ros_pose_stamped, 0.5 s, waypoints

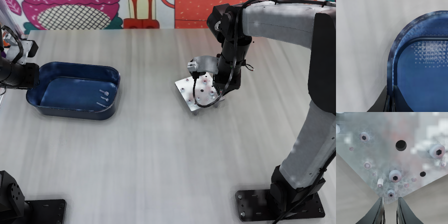R 305 -202 67, -1 0 -100, 97 -23 -1, 15. L 366 332 51, 45 -11 -89, -13 -99 5, 4. Camera -118 -12 636, 53 -5 -85, -5 -100 3
right_pose: {position: {x: 0.3054, y: -0.2017, z: 0.0672}, orientation: {x: -0.783, y: -0.622, z: 0.004, w: 0.003}}
right_gripper: {position: 0.0151}
left_pose: {position: {x: 0.3655, y: 0.3324, z: 0.0510}, orientation: {x: 0.969, y: -0.058, z: 0.235, w: 0.042}}
left_gripper: {position: 0.0044}

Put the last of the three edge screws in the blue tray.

right_pose: {position: {x: 0.3053, y: -0.2018, z: 0.0522}, orientation: {x: -0.783, y: -0.622, z: 0.010, w: 0.002}}
right_gripper: {position: 0.0142}
left_pose: {position: {x: 0.3656, y: 0.3322, z: 0.0510}, orientation: {x: 0.969, y: -0.058, z: 0.235, w: 0.042}}
left_gripper: {position: 0.0008}
